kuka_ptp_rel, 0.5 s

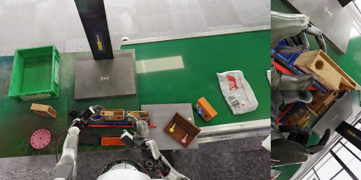R joints -14 0 47 -112 47 -12 31, 349 12 295, 38 80 -46, 88 -15 46, 61, tips 23 104 123, 22 176 123, 2 108 56, -15 114 66, -36 110 60. L joints -29 4 -4 -58 -15 -32 -16, 472 165 145, -3 -96 -27, -100 3 -2, 39, tips 21 -108 126, 23 -158 127, 2 -109 60, -15 -115 69, -37 -114 64. Camera 73 -34 1300, 43 -1 -90, -3 -100 -1

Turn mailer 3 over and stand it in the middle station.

R: GRIP(66.3)
L: PTP_REL {A1 -0.33, A2 -0.10, A3 -0.03, A4 0.44, A5 0.43, A6 0.03, A7 0.72}
L: GRIP(0.0)
